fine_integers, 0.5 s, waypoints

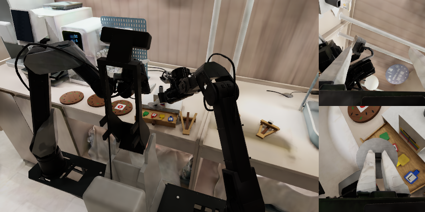R 392 54 116, 18 75 -64, 81 -48 -34, 9. L 355 64 287, 98 -11 -15, 18 31 93, 97. Camera -317 -201 652, 76 26 -59, 32 -95 0
39200,5378,11551,-21338,-10076,-6929,936,35462,6374,28662,11199,14037,8239,9712

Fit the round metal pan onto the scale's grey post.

42054,1865,23165,-19601,706,-811,0,36169,5511,27512,11208,14011,8192,9786
